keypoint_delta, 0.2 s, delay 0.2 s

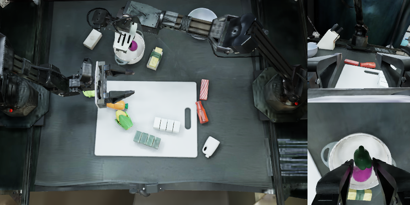R -107 974 473, -18 98 5, 24 -1 97, 29. L -78 886 292, 100 -7 5, 4 -17 -98, 60. Camera 1048, -1 97 25, 100 1 0

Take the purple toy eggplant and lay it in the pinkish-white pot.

R500534498512501510506501484 L500500500500500495499501504
